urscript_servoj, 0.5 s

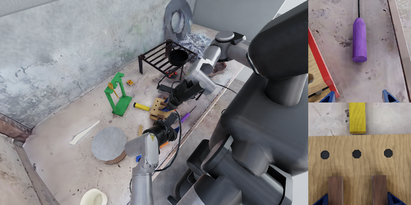R joints -82 -40 74 -125 -50 83 -9, 353 18 91, 45 21 -87, 41 -91 0, 52. L joints -9 63 -21 -126 -81 -58 -28, 241 73 80, -3 -81 -59, -100 4 0, 44. Camera 106 382 750, 38 -43 -82, -74 -67 0
servoj([-1.4291, -0.6990, 1.2906, -2.1775, -0.8657, 1.4497, -0.1617]) # right
rq_move(126) # right
servoj([-0.1583, 1.1015, -0.3691, -2.1926, -1.4052, -1.0055, -0.4812]) # left
rq_move(146) # left

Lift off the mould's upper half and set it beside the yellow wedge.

servoj([-1.4690, -0.7140, 1.2457, -2.1935, -0.9276, 1.4764, -0.1674]) # right
rq_move(229) # right
rq_move(144) # left
